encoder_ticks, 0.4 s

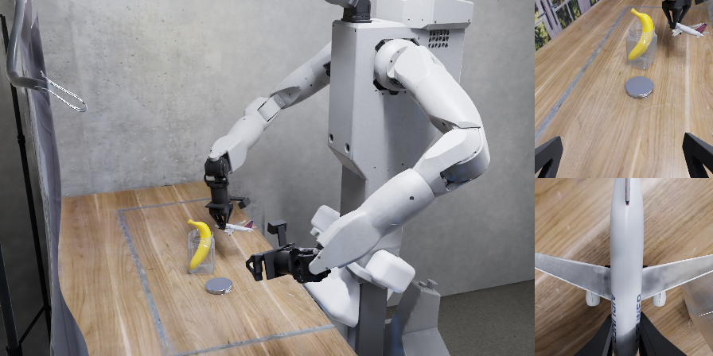R joints -42 -38 70 91 32 1 79, 509 -114 111, -8 6 -100, 66 75 -1, 18. L joints 40 71 -71 -75 60 -27 60, 545 390 233, 26 -90 -34, -97 -25 -6, 88. Camera 1013 1698 968, -32 -88 -34, -94 34 0
1575,1611,2840,3078,2409,2054,2942,18,2498,2857,1237,1196,2726,1740,2726,88

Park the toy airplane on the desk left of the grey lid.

1583,1674,2843,3097,2425,1925,2965,0,2498,2857,1237,1196,2726,1740,2726,89
